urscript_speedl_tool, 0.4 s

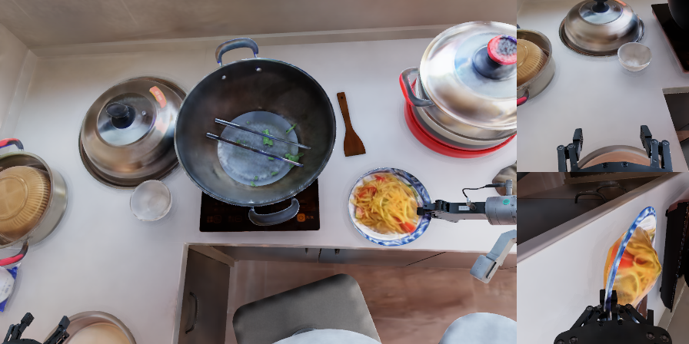R 266 844 189, -74 65 16, -64 -76 14, 4. L -492 665 -42, 6 57 82, 100 -1 -6, 70. Camera 874, -12 93 34, 99 13 0

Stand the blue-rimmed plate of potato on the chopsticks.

speedl(in_tool([0.001, 0.029, -0.032, -0.11, 0.00, 0.03]), a=5) # right
rq_move(255) # right
speedl(in_tool([0.000, 0.000, 0.000, 0.00, 0.00, 0.00]), a=5) # left
rq_move(0) # left
